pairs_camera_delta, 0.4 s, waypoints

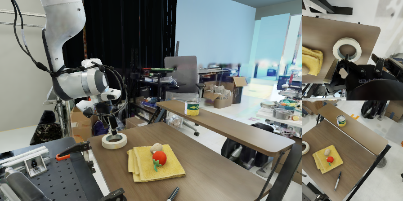R -196 149 821, 14 92 37, -61 -21 76, 88. Camera 391, 0 -97 -25

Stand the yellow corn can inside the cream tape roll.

position x=+33 y=-107 z=-43 rotation rx=-1.2 ry=-0.7 rz=+0.2
